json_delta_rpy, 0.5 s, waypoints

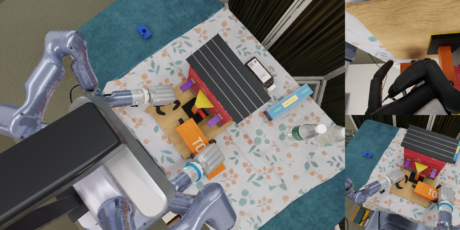R 353 -128 91, 3 55 -83, 100 -8 -2, 76, tips -36 49 130, -36 140 138, -33 84 80, -50 84 71, -68 90 65. L 348 71 69, -19 -77 -61, 97 -22 -2, 34, tips 47 63 129, 50 119 136, 39 83 80, 54 85 69, 70 91 59. Camera 247 -77 1108, 10 12 -99, 78 -62 0

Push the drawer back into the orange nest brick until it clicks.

{"right": {"position": {"x": 19.1, "y": -119.6, "z": -15.2}, "rotation": {"roll": -0.6, "pitch": -0.6, "yaw": -33.8}, "grip": 0.30, "thumb": {"thumb_x": 0.0, "thumb_y": -0.3, "thumb_z": 0.0}, "index": {"index_x": 0.0, "index_y": -0.3, "index_z": 0.0}, "middle": {"middle_x": 0.0, "middle_y": 0.0, "middle_z": -0.1}, "ring": {"ring_x": 0.0, "ring_y": 0.0, "ring_z": -0.1}}, "left": {"position": {"x": 19.6, "y": 32.1, "z": 30.4}, "rotation": {"roll": 17.0, "pitch": -18.3, "yaw": -22.9}, "grip": 0.43}}
